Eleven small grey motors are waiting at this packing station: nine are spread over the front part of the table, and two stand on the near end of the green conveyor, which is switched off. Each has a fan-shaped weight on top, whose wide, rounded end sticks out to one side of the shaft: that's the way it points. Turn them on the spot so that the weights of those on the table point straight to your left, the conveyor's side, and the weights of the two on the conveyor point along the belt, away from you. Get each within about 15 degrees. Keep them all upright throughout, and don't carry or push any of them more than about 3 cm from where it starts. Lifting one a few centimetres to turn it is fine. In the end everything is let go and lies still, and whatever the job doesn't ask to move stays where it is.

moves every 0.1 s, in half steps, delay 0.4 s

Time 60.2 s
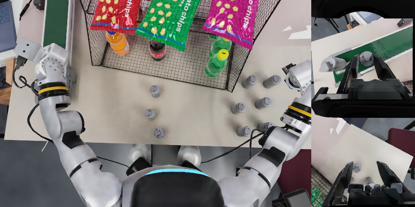C580 R598650292550582527546501411059e568619240 L402648305433568529540500592034e438610253

L507488505502572499490
L508498501500566500490
L506498500500562500490
L500500500500554500490
L497504500501546502490
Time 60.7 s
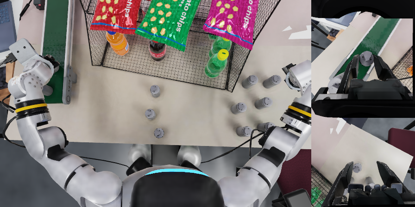C580 R598650292550582527546501411059e568619240 L402647306463569562585499552034e428609242

L492508496503532503490
L490508498503520503490
L490500501503508500490
L492500499
L493500498
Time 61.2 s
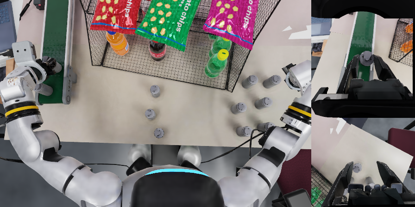C580 R598650292550582527546501411059e568619240 L403648306494570571599497511034e427606241

L494500500
L494500500
L493500498
L494500500
L494500500
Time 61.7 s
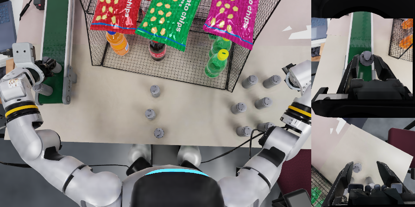C580 R598650292550582527546501411059e568619240 L403649306500570572600497503034e428606241

L496498498501498502526
L497498500501500502526
L506492495502500499518
L508484494
L515468477502492496500
L516452463503486495500
L521446451506478495500
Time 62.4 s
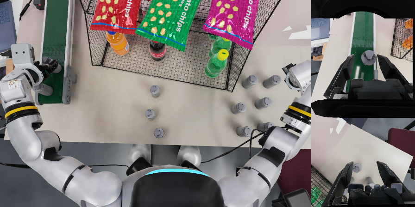C580 R598650292550582527546501411059e568619240 L401649305497569572600499505058e427606240

L528444450509474495500
L529456460510480494500
L526462475515488493500
L518472490516496494500
L513476497515498496500e498498476
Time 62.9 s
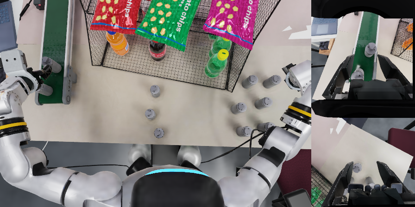C580 R598650292550582527546501411059e568619240 L400643296486569571598501519059e422602230

L511476504515502496500
L503462503517502501500
L493454495522512507500
L483482467519520507500
L472488458525534511500
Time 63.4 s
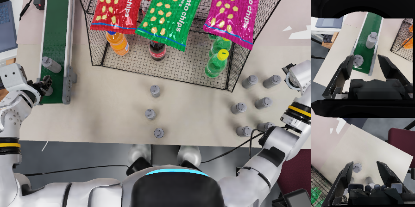C580 R598650292550582527546501411059e568619240 L402642287481569570596498529059e421595219

L470482462530548514500
L472484466529554512500
L474486467526556509500
L484488469520544504500
L493494470510530502500
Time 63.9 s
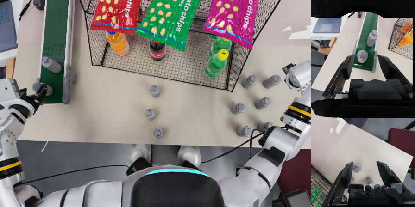C580 R598650292550582527546501411059e568619240 L398641281491558581599494515059e419606209

L500496482503516500500
L499498490500506500500
L499500496
hold
hold
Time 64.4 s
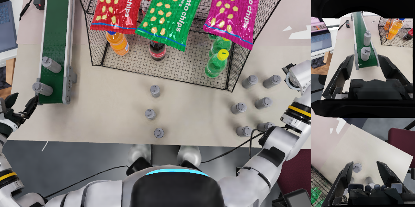C580 R598650292550582527546501411059e568619240 L394639276517545588598497483059e420609205

hold
hold
hold
hold
hold
hold
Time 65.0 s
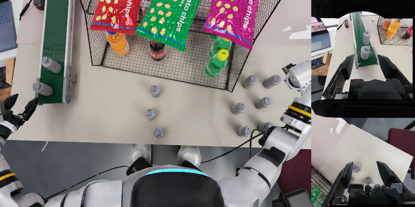C580 R598650292550582527546501411059e568619240 L394640275518545588598497482059e420609205

hold
L504512515
L509524529
L511542543
L509554548
L507554542
L503554529494498502500
